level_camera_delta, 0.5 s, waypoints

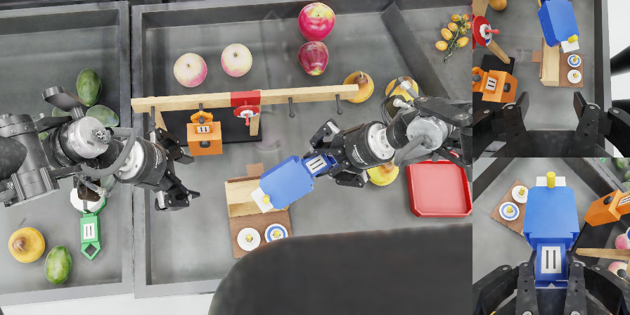R 156 841 279, -52 85 5, -56 -38 74, 39. L -82 788 234, 50 86 8, 18 -2 -98, 63. Camera 1053, 0 94 33, 100 0 0

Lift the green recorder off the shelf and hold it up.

R538497524547456478461 L403574468493430508501
